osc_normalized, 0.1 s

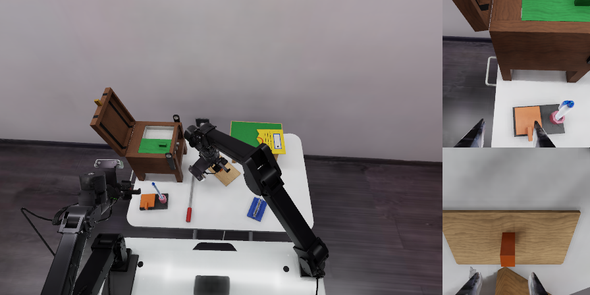R 377 7 76, 17 -16 -97, 70 71 1, 35. L 205 302 230, 74 -1 -67, 0 -100 1, 37. Camera -185 -49 1007, 57 4 -82, 3 -100 -2

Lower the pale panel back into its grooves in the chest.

[0.000, 0.000, 0.000, 0.000, 0.000, 0.000, 0.17, 0.000, 0.000, 0.000, 0.000, 0.000, 0.000, 0.17]
